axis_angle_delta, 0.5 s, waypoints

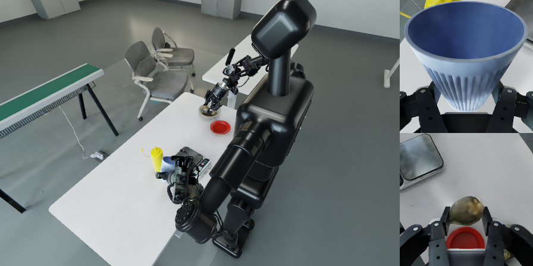R 391 -180 222, 35 42 -84, 85 -51 10, 49. L 334 270 142, 67 -23 -70, -65 -63 -42, 65. Camera -117 664 1010, 39 -59 -71, -83 -55 0

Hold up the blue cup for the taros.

right position: -6.6 13.0 4.3; rotation: 0.91 0.28 -0.30 14.9; gripper: 0.7
left position: 1.3 -10.7 2.7; rotation: 0.57 -0.02 -0.82 27.9; gripper: 2.4
